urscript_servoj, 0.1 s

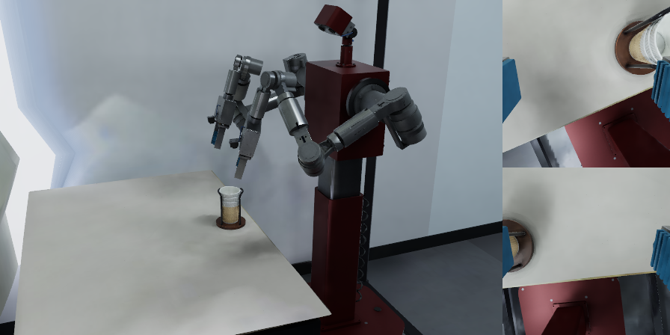R joints 165 -94 48 97 51 -132 -100, 403 -197 242, 30 6 -95, -15 -98 -11, 74. L joints -148 -94 142 -103 -46 117 -55, 422 124 255, 22 -21 -95, -38 -92 11, 68. Camera 946 1680 857, -32 -88 -34, -94 34 0
servoj([2.8769, -1.6449, 0.8303, 1.6947, 0.8981, -2.3021, -1.7427]) # right
rq_move(1) # right
servoj([-2.5883, -1.6434, 2.4718, -1.7911, -0.8054, 2.0402, -0.9601]) # left
rq_move(21) # left

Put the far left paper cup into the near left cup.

servoj([2.8735, -1.6475, 0.8279, 1.6948, 0.8977, -2.3009, -1.7415]) # right
rq_move(0) # right
servoj([-2.5944, -1.6375, 2.4733, -1.8022, -0.8059, 2.0540, -0.9719]) # left
rq_move(1) # left
